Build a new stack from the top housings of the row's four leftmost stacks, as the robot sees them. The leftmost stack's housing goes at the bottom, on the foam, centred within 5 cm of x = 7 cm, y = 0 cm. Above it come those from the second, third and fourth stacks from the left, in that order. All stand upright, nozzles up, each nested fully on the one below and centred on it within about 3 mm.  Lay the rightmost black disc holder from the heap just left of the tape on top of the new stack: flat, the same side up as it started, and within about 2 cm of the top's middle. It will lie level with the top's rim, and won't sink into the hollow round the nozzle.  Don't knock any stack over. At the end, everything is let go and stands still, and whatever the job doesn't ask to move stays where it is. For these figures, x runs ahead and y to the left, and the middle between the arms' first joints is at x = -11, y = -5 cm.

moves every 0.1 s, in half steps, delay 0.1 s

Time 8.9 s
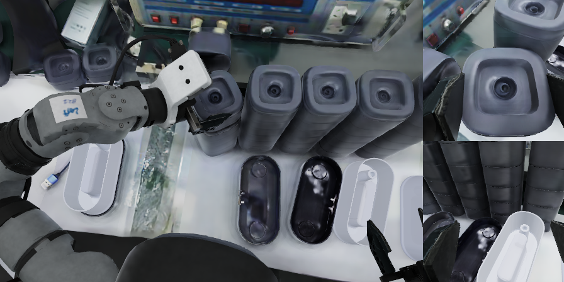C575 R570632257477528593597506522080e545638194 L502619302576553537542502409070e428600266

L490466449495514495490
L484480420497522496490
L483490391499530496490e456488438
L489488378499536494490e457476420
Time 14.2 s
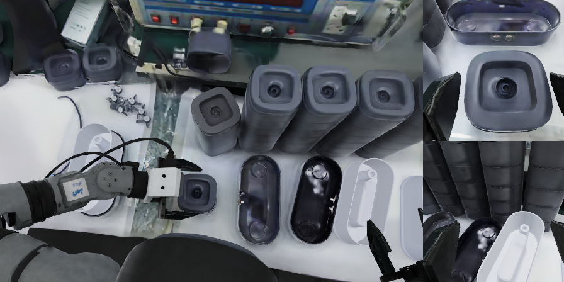C575 R570632257477528593597506522080e545638194 L492661269586551495495499400079e419609252

L513380494498498498500
L517370489
L517364489
L516366487493498497500
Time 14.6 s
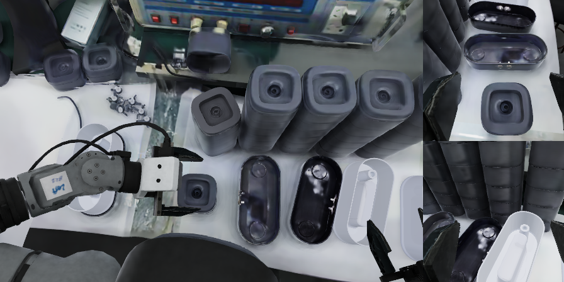C575 R570632257477528593597506522080e545638194 L494640270586552497496502400079e418596249

L515366490494498499500
L513368490492498499500
L519374507492496501500
L527378530492494501500
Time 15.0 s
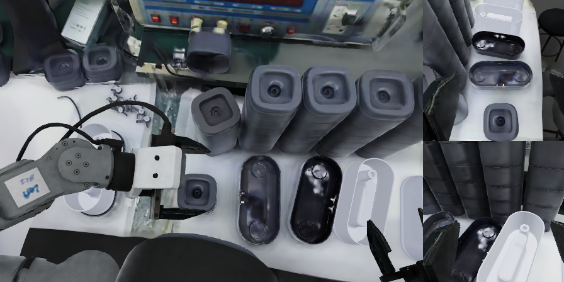C575 R570632257477528593597506522080e545638194 L497616268586551497495502400079e420589247

L543418566492492501500
L550460600492488503500
L559498622492486503500
L563510634498486502500
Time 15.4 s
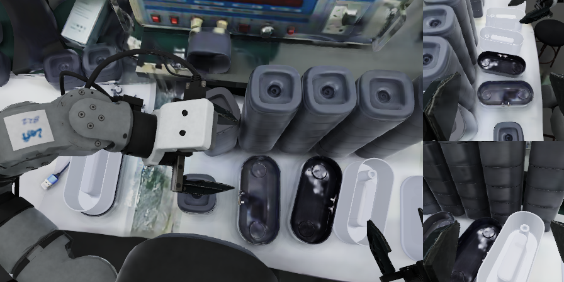C575 R570632257477528593597506522080e545638194 L507603277586551493492499400079e430593267

L558514625500488502500
L552510615504490499500
L536502588504492499500
L524498563506494499500
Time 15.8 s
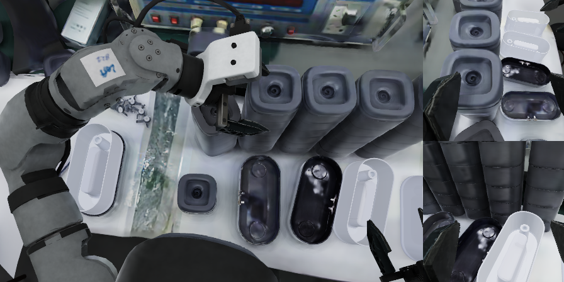C575 R570632257477528593597506522080e545638194 L518606295585552494496496400079e443595277

L509492535506496499500
L505488517506498497500
L501486508
L503484506
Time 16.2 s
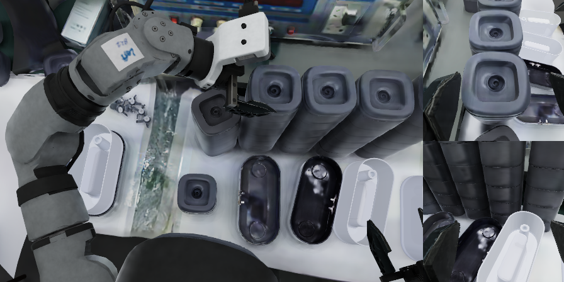C575 R570632257477528593597506522080e545638194 L520607301585552496497497400079e447594279

L503486504
L503486504
L503488504
L500490502
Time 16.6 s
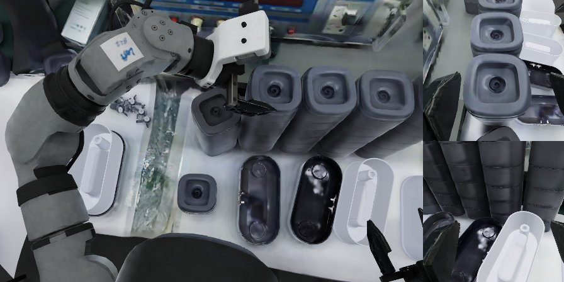C575 R570632257477528593597506522080e545638194 L520606301585552497498498400079e447594278

L500494502
L500496500
hold
hold
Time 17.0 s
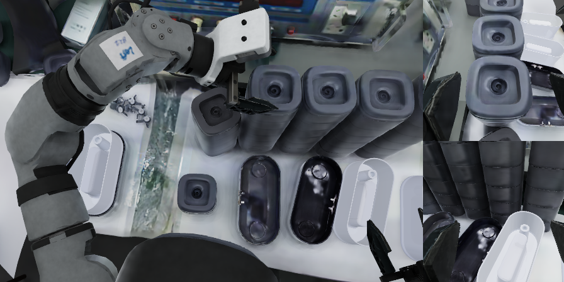C575 R570632257477528593597506522080e545638194 L520606301586551497498499400079e447594279

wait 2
L509514503
L519530507
L522544509
L516550510
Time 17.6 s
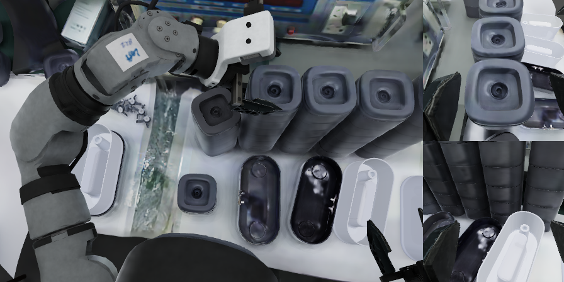C575 R570632257477528593597506522080e545638194 L522608301586551497497499400079e448595279

L507546507
L504540501
L502526500
L502516498
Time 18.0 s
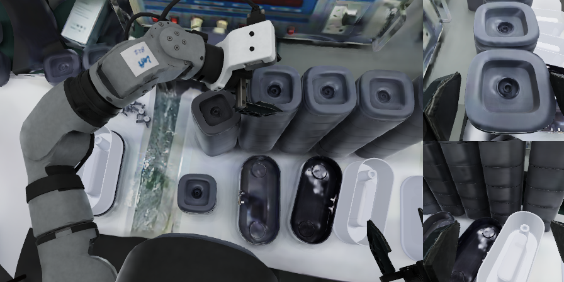C575 R570632257477528593597506522080e545638194 L523614303586551498498499400079e448599280

L502510498
L500510498
L500510498498500502481
L500510498498500502481
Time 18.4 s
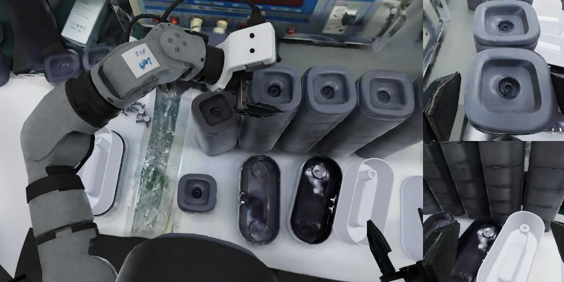C575 R570632257477528593597506522080e545638194 L524614303586551498498499400075e448599280

L500508498498500502489
L500508498498500502491
L500508498498500502491
L500508500498500502491
L500492500
L498478500
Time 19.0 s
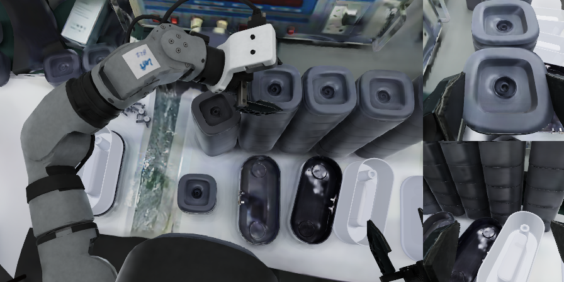C575 R570632257477528593597506522080e545638194 L524615303586551498498499400069e448599280

L498458498
L500438498
L497434494
L492440487
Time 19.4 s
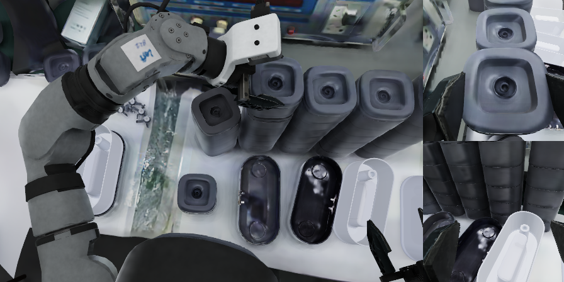C575 R570632257477528593597506522080e545638194 L523608303584553499499500400069e448595279

L468458462495502493490
L446472439492502489490
L428484410492504487490
L422486388492508487490
